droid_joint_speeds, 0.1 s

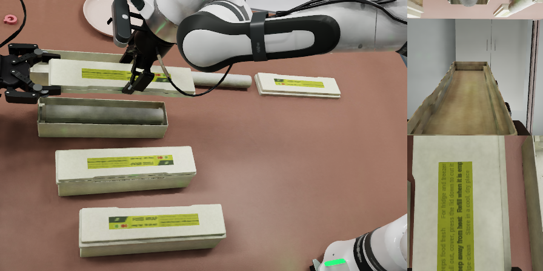R joints 23 30 29 -99 -3 140 -41, 453 40 198, 1 30 -95, 100 1 1, 79. L joints 52 53 -63 -135 -73 132 -22, 449 181 198, 2 -100 1, 100 2 0, 83. Camera -113 183 892, 48 -36 -80, -17 -93 32

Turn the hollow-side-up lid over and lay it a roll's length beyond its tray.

[0.03, 0.02, -0.01, 0.03, -0.01, 0.01, 0.02, 0.56, 0.00, 0.00, 0.00, 0.00, 0.00, 0.00, 0.00, 0.00]
